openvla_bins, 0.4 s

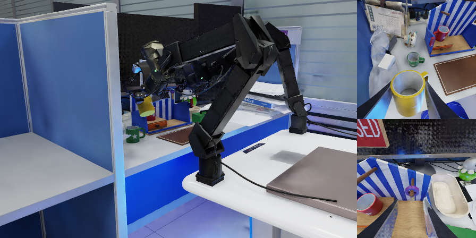R -5 -137 1333, -62 20 76, 74 -17 65, 41. L -113 -59 999, -40 46 79, 85 -13 51, 52. Camera 365, 0 -97 -25

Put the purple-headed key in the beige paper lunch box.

123 131 135 128 128 128 121 128 128 128 128 128 128 113
